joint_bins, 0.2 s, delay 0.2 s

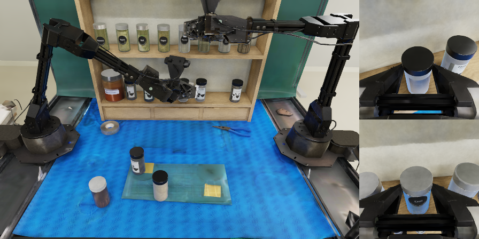R joints -3 5 -4 -69 89 92, 218 -91 367, 93 -6 -36, -6 -100 -1, 42. L joints 5 24 11 86 59 -120, 217 -21 154, 89 -31 -35, -33 -94 0, 41. Camera -621 5 603, 81 -1 -59, 0 -100 2

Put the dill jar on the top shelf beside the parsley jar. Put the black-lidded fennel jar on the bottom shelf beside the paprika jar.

128 128 128 128 128 127 127 128 128 128 128 128 128 125
